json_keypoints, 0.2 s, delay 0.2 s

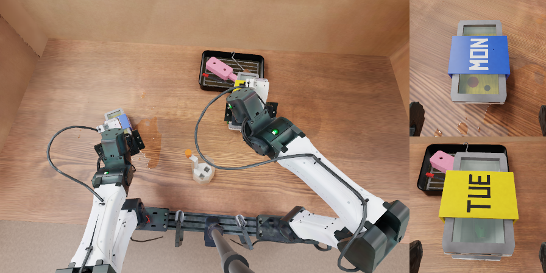R 330 -81 250, 77 -7 -63, -6 -100 3, 91. L 250 331 109, 67 35 -65, 46 -89 -1, 94. Camera -19 39 858, 37 1 -93, 6 -100 1
{"right": {"points": [237.5, -73.1, 325.2, 333.9, -25.7, 248.2, 326.8, -136.4, 251.1]}, "left": {"points": [169.2, 288.1, 187.6, 276.1, 280.0, 109.2, 223.5, 381.0, 109.8]}}

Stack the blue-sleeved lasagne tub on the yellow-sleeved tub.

{"right": {"points": [234.4, -73.0, 336.7, 331.9, -22.7, 262.7, 325.8, -134.2, 263.1]}, "left": {"points": [169.3, 288.1, 187.6, 276.3, 279.6, 109.1, 223.3, 381.4, 109.8]}}
